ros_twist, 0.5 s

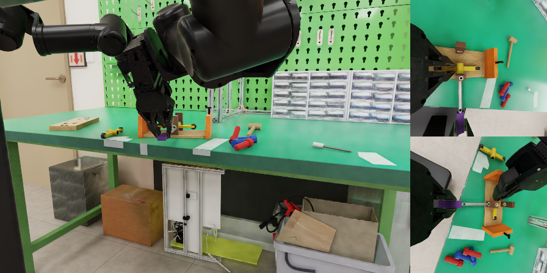R 322 -38 45, 48 10 -87, 33 -94 7, 22. L 468 44 44, 16 -45 -88, -95 -32 -1, 14. Camera -280 -426 172, 90 40 -19, 41 -91 0

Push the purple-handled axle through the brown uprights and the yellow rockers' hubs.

right_twist: {linear: {x: 0.008, y: 0.003, z: -0.002}, angular: {x: -0.01, y: 0.01, z: 0.00}}
right_gripper: {position: 0.000}
left_twist: {linear: {x: 0.002, y: 0.001, z: 0.000}, angular: {x: 0.00, y: 0.00, z: 0.00}}
left_gripper: {position: 0.000}
